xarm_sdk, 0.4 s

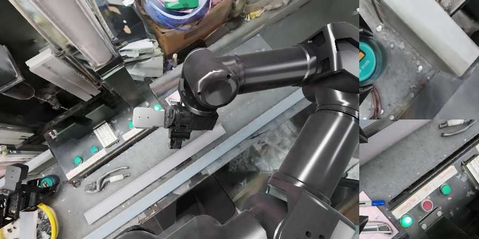R 283 -173 182, 15 22 -96, 82 -58 0, 95. L 394 354 22, 18 -19 -97, -72 -69 0, 66. Camera 199 -150 759, 16 -11 -98, -55 -83 0
right.set_servo_cartesian([283.4, -173.4, 182.3, -179.9, -15.3, 54.7])
right.set_gripper_position(750)
left.set_servo_cartesian([393.9, 353.5, 22.4, -180.0, -15.2, -46.0])
left.set_gripper_position(526)

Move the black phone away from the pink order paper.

right.set_servo_cartesian([283.3, -173.3, 182.3, -179.9, -15.3, 54.7])
right.set_gripper_position(753)
left.set_servo_cartesian([395.0, 353.4, 23.5, -179.9, -15.1, -46.0])
left.set_gripper_position(625)
